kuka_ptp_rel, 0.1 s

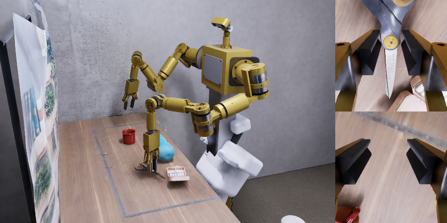R joints -49 88 99 -104 -34 135 49, 481 -401 171, 11 -29 -95, -93 -36 0, 44. L joints 15 70 -6 -62 -77 85 4, 517 280 39, 0 -1 -100, -88 -48 1, 25. Camera 936 1677 907, -32 -88 -34, -94 34 0

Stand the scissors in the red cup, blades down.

R: GRIP(45.7)
L: PTP_REL {A1 0.43, A2 2.88, A3 -3.04, A4 2.36, A5 1.12, A6 -2.90, A7 2.35}
L: GRIP(0.0)
